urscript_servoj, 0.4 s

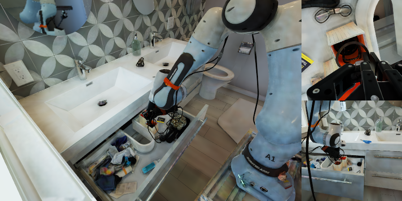R joints -19 34 25 -134 -4 173 14, 522 113 -151, 10 23 -97, 13 96 24, 6. Camera 55 500 520, 58 -50 -64, -65 -76 0
servoj([-0.3320, 0.6005, 0.4314, -2.3474, -0.0752, 3.0281, 0.2477])
rq_move(238)

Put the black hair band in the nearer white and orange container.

servoj([-0.3317, 0.5960, 0.4314, -2.3525, -0.0737, 3.0220, 0.2497])
rq_move(255)
